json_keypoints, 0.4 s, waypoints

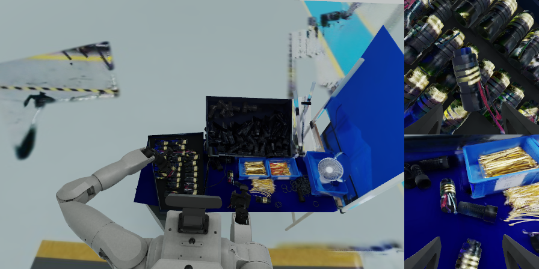R 414 -251 142, 82 -10 -57, -15 -99 -5, 63. L 577 212 137, 11 -42 -90, -74 -64 20, 58. Camera -89 -34 1488, 56 2 -83, 4 -100 1
{"right": {"points": [316.1, -238.8, 209.7, 420.7, -210.0, 143.8, 408.1, -291.6, 139.9]}, "left": {"points": [563.5, 262.3, 245.1, 548.3, 187.0, 145.0, 606.1, 237.1, 129.0]}}

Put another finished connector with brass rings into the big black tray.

{"right": {"points": [317.1, -229.2, 219.7, 409.7, -202.8, 136.8, 391.3, -283.8, 132.2]}, "left": {"points": [532.9, 305.7, 279.6, 537.8, 226.5, 181.1, 591.2, 284.3, 169.4]}}
